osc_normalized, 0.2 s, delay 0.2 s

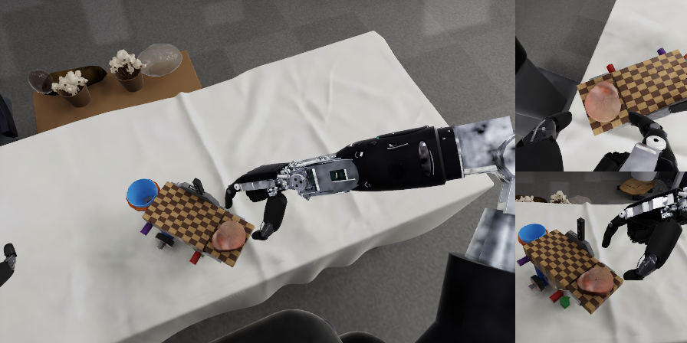R 311 -61 192, -17 58 -80, 95 31 2, 65, tips 28 -3 146, 18 82 142, 2 26 75, -14 30 76, -32 34 79. L 474 379 134, 79 -13 -60, 61 5 79, 36, tips -16 18 141, -5 78 137, 6 33 70, 22 35 69, 39 39 70. Camera 125 -7 764, 41 -18 -89, -39 -92 1

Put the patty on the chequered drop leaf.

[0.030, -0.269, 0.027, -0.003, -0.005, -0.113, -0.30, 0.000, 0.000, 0.000, 0.000, 0.000, 0.000, 0.000, 0.000, 0.000, 0.000, 0.000, 0.000, 0.000, 0.000, 0.000, 0.000, 0.000, 0.000, 0.000, 0.000, 0.000, 0.23, 0.000, 0.000, 0.000, 0.000, 0.000, 0.000, 0.000, 0.000, 0.000, 0.000, 0.000, 0.000, 0.000, 0.000, 0.000]
